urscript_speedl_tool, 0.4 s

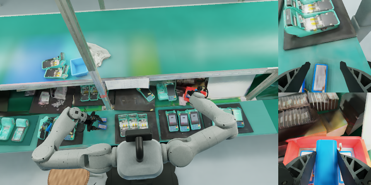R 454 1234 675, 28 72 63, 91 0 -41, 36. L -311 1238 400, 60 80 -5, -11 2 -99, 58. Camera 1327, -2 88 48, 100 2 0

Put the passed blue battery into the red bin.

speedl(in_tool([0.000, 0.000, 0.000, 0.00, 0.00, 0.00]), a=5) # right
rq_move(186) # right
speedl(in_tool([-0.089, -0.016, 0.025, -0.15, -0.38, 0.14]), a=5) # left
rq_move(75) # left
